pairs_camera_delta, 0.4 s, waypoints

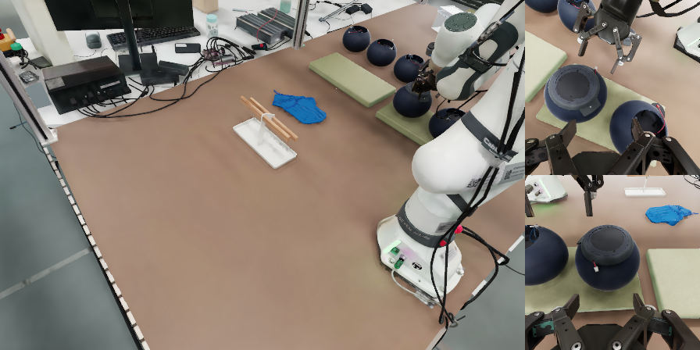R 643 -329 1228, -56 78 29, -64 -62 45, 88. L 598 -266 1087, 31 33 89, 90 21 -39, 88. Camera 764, 9 -64 -76

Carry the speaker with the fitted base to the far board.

R: position x=+0 y=+0 z=+0 grip=-1 | L: position x=-73 y=+10 z=+49 rotation rx=+14.3 ry=+12.6 rz=+18.5 grip=-1
